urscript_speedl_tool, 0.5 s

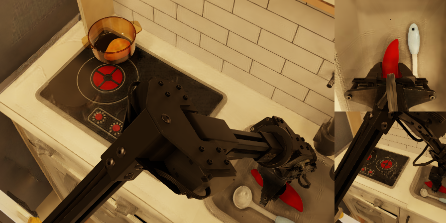R 179 666 260, 8 99 10, -62 13 -77, 27. Camera 689, 0 86 52, 100 0 0

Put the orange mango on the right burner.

speedl(in_tool([-0.006, -0.002, -0.008, -0.01, 0.00, -0.01]), a=5)
rq_move(38)
